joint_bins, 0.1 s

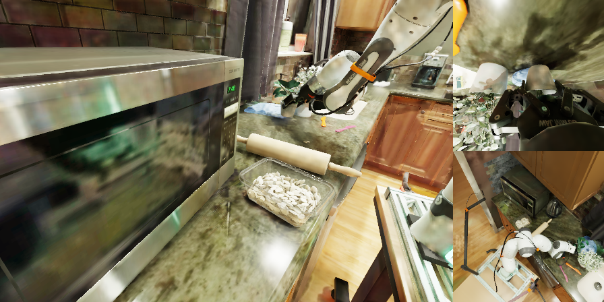R joints -30 17 -14 -134 -23 198 21, 531 -414 292, 57 -42 -71, 60 80 0, 78. Camera 386 642 567, 35 -81 -46, -90 -43 7

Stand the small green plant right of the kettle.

132 127 127 127 130 128 127 107
